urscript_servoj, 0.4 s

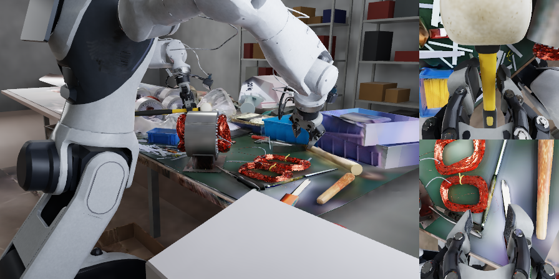R joints -69 11 45 -99 17 -17 27, 385 -438 153, 49 38 -78, 19 -92 -33, 48. L joints 34 -44 -34 -103 10 7 -79, 382 137 164, 0 -37 -93, -61 -73 29, 22. Camera -448 -1048 396, 60 76 -24, 79 -62 0
servoj([-1.2036, 0.1842, 0.7939, -1.7306, 0.2974, -0.2938, 0.4718]) # right
rq_move(154) # right
servoj([0.5981, -0.7608, -0.5922, -1.8039, 0.1685, 0.1198, -1.3773]) # left
rq_move(208) # left

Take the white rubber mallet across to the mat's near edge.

servoj([-1.2192, 0.1947, 0.9009, -1.8165, 0.5503, -0.2792, 0.5470]) # right
rq_move(153) # right
servoj([0.4941, -0.8267, -0.6078, -1.6527, -0.0839, 0.2292, -1.3428]) # left
rq_move(255) # left
